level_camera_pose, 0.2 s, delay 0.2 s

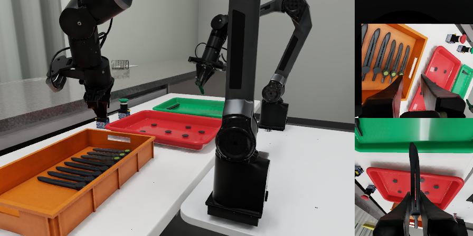R 84 147 1017, -35 89 -29, 88 21 -43, 12. L -177 154 651, -5 88 47, -2 -47 88, 31. Camera 293, 0 27 96, 100 0 0
R521537504465589471588521457012 L456538413495588547498453588031

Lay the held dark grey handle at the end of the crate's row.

R511529494448573455584533457004 L465535427514579560480443579032
